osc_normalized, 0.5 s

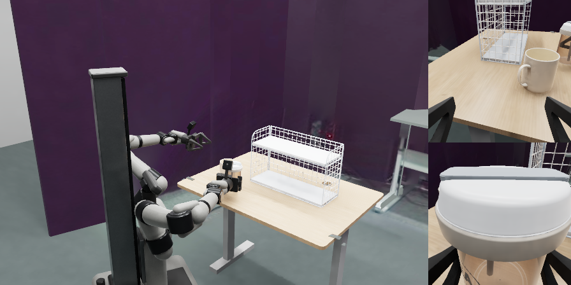R 429 11 73, 68 73 -9, 73 -68 0, 70. L 423 356 118, 64 -77 -9, -77 -64 0, 89. Base. Camera -286 -1505 857, 36 87 -34, 93 -38 0

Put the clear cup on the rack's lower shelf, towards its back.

[0.104, -0.066, 0.019, -0.002, -0.010, -0.037, -0.29, 0.000, 0.000, 0.000, 0.000, 0.000, 0.000, -1.00, 0.000, 0.000, 0.000]
